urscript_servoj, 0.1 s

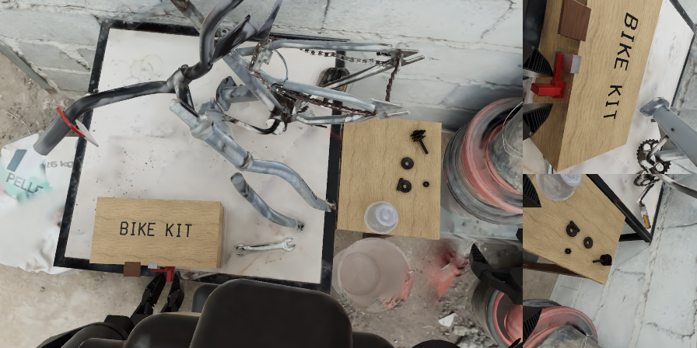R joints 35 -9 -56 -139 -4 41 73, 267 -444 171, 76 31 -58, 39 -92 1, 94. L joints 69 66 -36 -133 22 -39 54, 111 211 82, 83 -10 -56, 6 -96 26, 29. Camera 155 13 1051, 22 2 -98, 9 -100 0
servoj([0.6176, -0.1529, -0.9856, -2.4208, -0.0631, 0.7138, 1.2662]) # right
rq_move(0) # right
servoj([1.1957, 1.1482, -0.6298, -2.3189, 0.3840, -0.6735, 0.9422]) # left
rq_move(177) # left

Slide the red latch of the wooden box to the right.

servoj([1.1739, 1.1130, -0.6432, -2.3312, 0.3775, -0.6345, 0.9359]) # left
rq_move(179) # left
